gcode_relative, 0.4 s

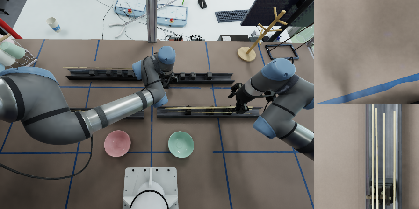R 432 -428 127, 0 0 -100, -100 1 0, 79. L 629 -89 32, 17 -4 -98, 29 96 1, 88. Camera 164 -16 808, 37 -2 -93, -1 -100 2

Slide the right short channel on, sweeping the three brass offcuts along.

T1 G91 G1 X0.0 Y0.0 Z0.0 A0.0 B0.0 C0.0 S39.4
T2 G91 G1 X-1.2 Y0.7 Z7.4 A0.0 B-0.1 C-3.9 S87.4
